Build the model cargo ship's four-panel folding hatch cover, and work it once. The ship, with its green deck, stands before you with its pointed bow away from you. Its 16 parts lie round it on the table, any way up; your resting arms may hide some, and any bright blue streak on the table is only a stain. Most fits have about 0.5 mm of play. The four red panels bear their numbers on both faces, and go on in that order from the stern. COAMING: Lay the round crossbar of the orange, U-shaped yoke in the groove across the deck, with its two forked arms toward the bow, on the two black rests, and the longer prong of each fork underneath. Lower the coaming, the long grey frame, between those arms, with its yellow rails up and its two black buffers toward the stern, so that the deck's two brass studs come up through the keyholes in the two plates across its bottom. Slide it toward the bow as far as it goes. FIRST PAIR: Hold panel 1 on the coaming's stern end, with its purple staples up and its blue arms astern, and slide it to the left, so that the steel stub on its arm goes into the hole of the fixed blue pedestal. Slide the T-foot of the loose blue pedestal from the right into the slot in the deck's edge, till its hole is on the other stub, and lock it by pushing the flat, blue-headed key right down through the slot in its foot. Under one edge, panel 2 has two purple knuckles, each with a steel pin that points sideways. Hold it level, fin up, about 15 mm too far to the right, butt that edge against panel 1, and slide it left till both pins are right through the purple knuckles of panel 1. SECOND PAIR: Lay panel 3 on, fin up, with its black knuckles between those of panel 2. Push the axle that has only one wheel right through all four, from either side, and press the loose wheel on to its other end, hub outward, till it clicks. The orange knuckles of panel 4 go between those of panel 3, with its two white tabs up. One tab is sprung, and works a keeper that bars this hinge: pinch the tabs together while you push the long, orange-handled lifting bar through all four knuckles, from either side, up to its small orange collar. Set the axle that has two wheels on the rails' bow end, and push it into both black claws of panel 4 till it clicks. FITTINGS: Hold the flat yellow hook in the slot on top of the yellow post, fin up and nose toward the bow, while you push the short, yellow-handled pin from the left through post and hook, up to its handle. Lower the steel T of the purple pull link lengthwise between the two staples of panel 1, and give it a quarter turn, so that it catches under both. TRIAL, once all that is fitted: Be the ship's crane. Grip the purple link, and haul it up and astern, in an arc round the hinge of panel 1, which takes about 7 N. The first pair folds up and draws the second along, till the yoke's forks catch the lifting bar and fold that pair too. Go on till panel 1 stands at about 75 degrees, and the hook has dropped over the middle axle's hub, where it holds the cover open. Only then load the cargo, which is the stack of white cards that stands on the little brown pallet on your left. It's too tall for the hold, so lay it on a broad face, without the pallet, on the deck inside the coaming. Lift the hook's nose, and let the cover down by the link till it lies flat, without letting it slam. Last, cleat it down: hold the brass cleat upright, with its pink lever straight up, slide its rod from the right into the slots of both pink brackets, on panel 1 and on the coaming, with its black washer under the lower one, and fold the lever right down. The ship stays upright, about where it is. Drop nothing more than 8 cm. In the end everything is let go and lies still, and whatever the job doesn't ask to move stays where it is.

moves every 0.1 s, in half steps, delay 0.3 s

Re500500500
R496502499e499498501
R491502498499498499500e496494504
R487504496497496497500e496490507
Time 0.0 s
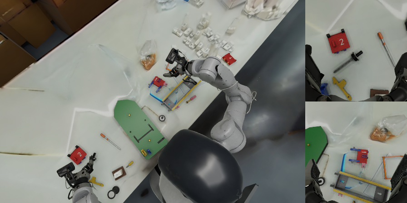C573 R519705366430559540547496588121e621717326 L404733242455557569582496557121e471742147

R486504495497494497500e496486507
R483506495497494497500e496484510
R480506495496496496500e495480512
R480508495497496494500e495476512
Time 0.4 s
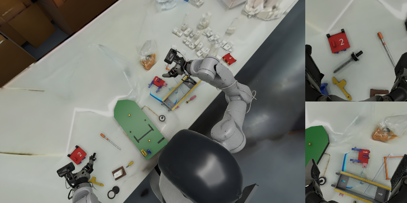C573 R518706366429560537545497589121e620716327 L404733242455557569582496557121e471742147

R483508498497496494500e496474510
R486512501494496495500e496472510
R487514505493498493500e498470509
R492514509494498492500e499468510
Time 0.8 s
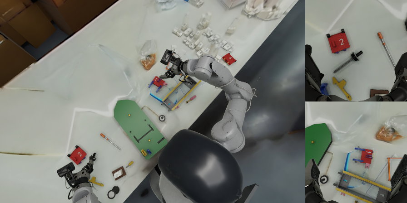C573 R514708364430563533542498591121e619712329 L404733242455557569582496557121e471742147

R496514513494500492500e502466507
R501516517493504493500e504466504
R507518522491506492500e509466502
R514520529490508493500e510466501
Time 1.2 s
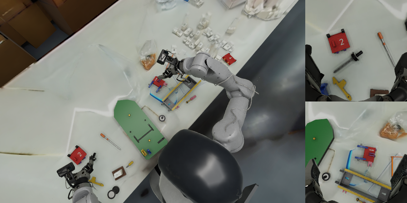C573 R511711365433568528540501592121e619706331 L404733242455557569582496557121e471742147

R521520536491510495500e514468497
R530522541490512493500e517470494
R537522542488516495500e518472492
R542520546489518498500e521476489
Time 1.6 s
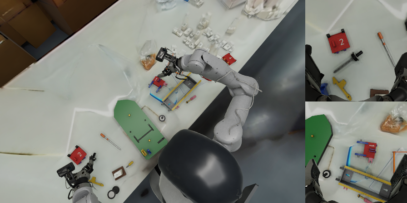C573 R513716369437573526543506590121e620700331 L404733242455557569582496557121e471742147

R547524549487520499500e522480488
R553526551484522499500e523484486
R557528550483522501500e523488486
R560528550483524504500e526492483
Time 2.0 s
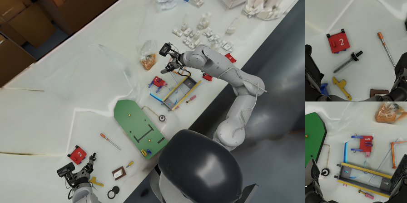C573 R520721376442578525553512584121e624695330 L404733242455557569582496557121e471742147

R563530547485524505500e525496482
R563534544483524506500e525500482
R563538541482524508500e523504483
R561542537482524508500e521508484
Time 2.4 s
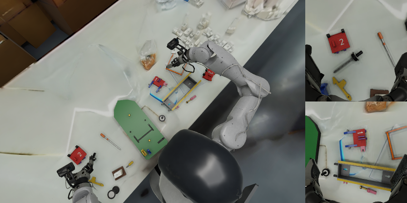C573 R531727385445580524564522573121e628693327 L404733242455557569582496557121e471742147

R558546531482524508500e519512485
R553550525482522508500e516516485
R548546522482520508500e514522488
R542542519482520511500e509526490
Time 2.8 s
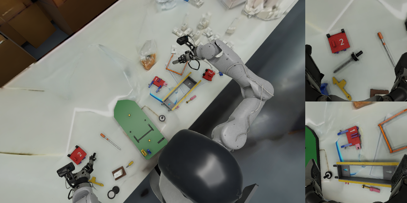C573 R542735392444580523574535558121e633694324 L404733242455557569582496557121e471742147

R533538517484520512500e509528490
R528538514486518512500e507526490
R520536510486514512500e504522493
R519538506486512509500e503520494
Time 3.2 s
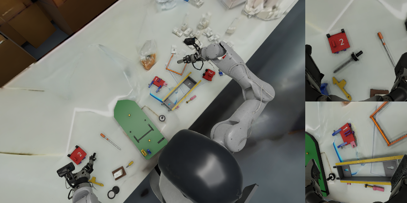C573 R551745395443579520578546542121e635697321 L404733242455557569582496557121e471742147

R514538505488512508500e501520496
R509534502489510509500e501518496
R507530501490510508500e500516497
R504524501492508506500e500514497
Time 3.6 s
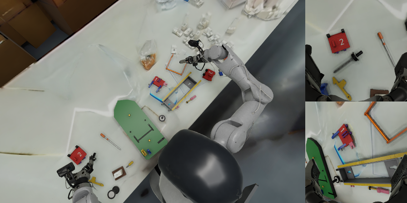C573 R554753396439577519579555529121e636701320 L404733242455557569582496557121e471742147

R503520500493506505500e499512499
R500514500494504503500e499508499
R500508500e500504500
Re500502500
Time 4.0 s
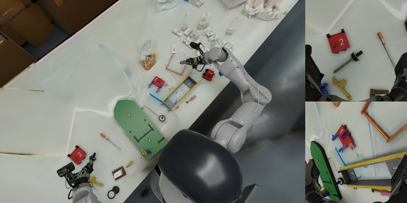C573 R555758396437576517577560521121e636704319 L404733242455557569582496557121e471742147

hold
hold
hold
hold
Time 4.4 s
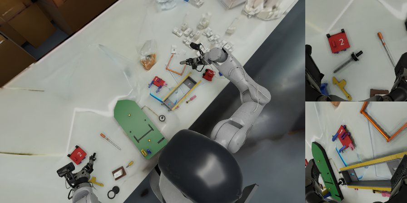C573 R555759396436575517577561519121e636705319 L404733242455557569582496557121e471742147

hold
R499502499e500498500
R496504499497502497500e497488506
R494508500494504495500e494474513
R492512500491506492500e487460520
R493520502487508488500e479448526
R494526500485510484500e469438531
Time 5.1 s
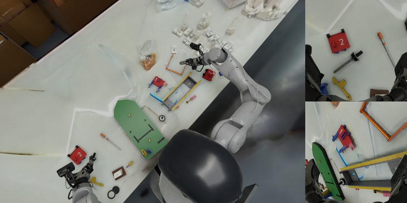C573 R554760396437576516578561516121e635702321 L404733242455557569582496557121e471742147

R497530503485512478500e460434534
R500534503485516475500e449428535
R506530511487518472500e439426534
R510532512489520471500e429430533
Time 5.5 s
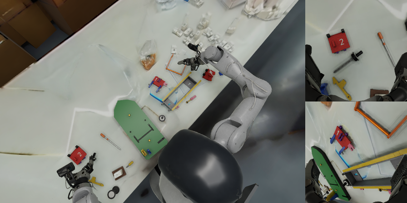C573 R553764396444582512583556504121e631693325 L404733242455557569582496557121e471742147

R518536513491522465500e421434530
R522534512493520464500e413440526
R520526513497520465500e408448521
R523522516501520463500e407456515
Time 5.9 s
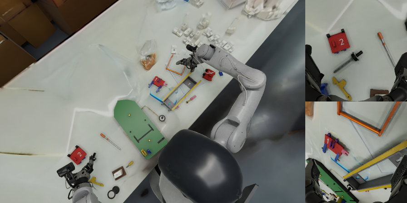C573 R554770397461591511590541485121e619680331 L404733242455557569582496557121e471742147

R521514516503518464500e407466510
R515508516504516469500e410474507
R511504515504514471500e417482502
R508502512505510474500e426488500
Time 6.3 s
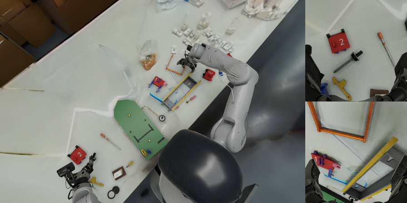C573 R558775400484598512593519469121e602670335 L404733242455557569582496557121e471742147

R503498511506508478500e440492497
R502498507505506486500e455494496
R500498503502502491500e473496497
Re487498499
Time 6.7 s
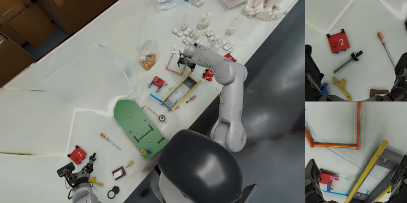C573 R561776403504599516591503459121e587667336 L404733242455557569582496557121e471742147

hold
hold
hold
hold
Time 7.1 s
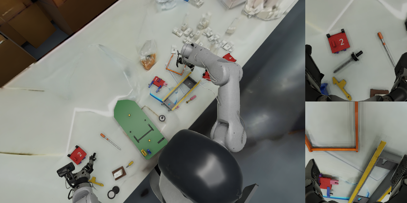C573 R561776403509598517590499457121e582666335 L404733242455557569582496557121e471742147

R499514501501500499460
R499526501500500500460
R497540497500500500460
R499546499500500500460
R500540497499500501460
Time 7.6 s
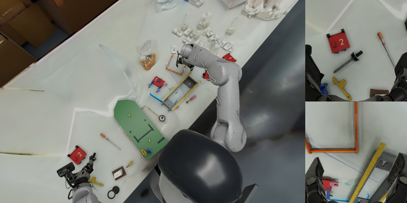C573 R561777404510598518590499457100e581667335 L404733242455557569582496557121e471742147

R500528497499500501468
R499514499500500500484
R499506499500500500494
hold
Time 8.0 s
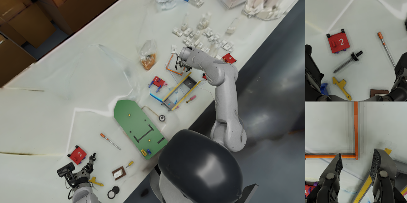C573 R561785404510598517590499457043e580672337 L404733242455557569582496557121e471742147

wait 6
R500516503
R500532506
R503542506
R503542506
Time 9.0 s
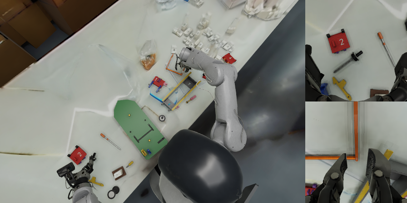C573 R561786404510598518590499457032e580673337 L404733242455557569582496557121e471742147

R503536503
R503530503
R499516501
R497506500
